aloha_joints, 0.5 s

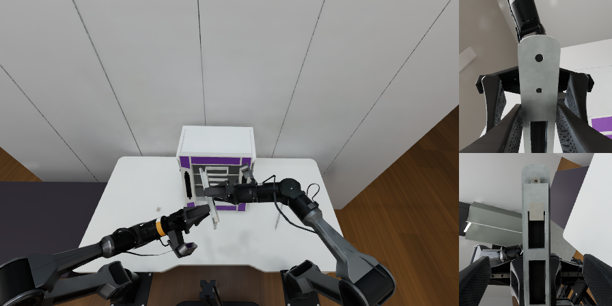R joints 24 68 -56 77 57 -19, 187 -11 390, 8 97 -23, 31 -24 -92, 85. L joints -46 67 -22 33 -60 79, 145 9 370, 26 -91 32, 31 -23 -92, 27. Camera -109 -36 935, 65 -4 -76, -2 -100 3
[-0.805, 1.163, -0.392, 0.570, -1.049, 1.379, 0.27, 0.425, 1.189, -0.986, 1.350, 0.992, -0.327, 0.86]

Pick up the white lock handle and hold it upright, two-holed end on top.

[-0.814, 1.183, -0.400, 0.526, -1.060, 1.380, 0.00, 0.251, 1.109, -0.978, 1.319, 1.094, -0.284, 0.86]
